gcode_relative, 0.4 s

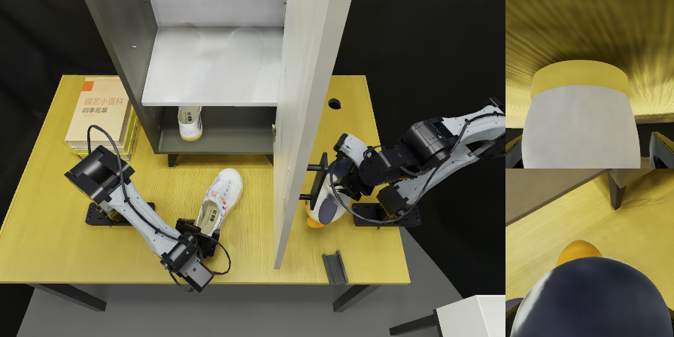R 11 -221 243, 32 52 -79, 85 -53 -1, 79. L -56 139 45, 68 -27 -68, 38 93 1, 77. Camera -414 0 998, 51 0 -86, 0 -100 0

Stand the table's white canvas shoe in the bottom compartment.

T1 G91 G1 X0.0 Y0.0 Z0.0 A0.0 B0.0 C0.0 S38.0
T2 G91 G1 X-0.6 Y-1.1 Z-0.1 A-0.4 B0.1 C0.0 S22.4
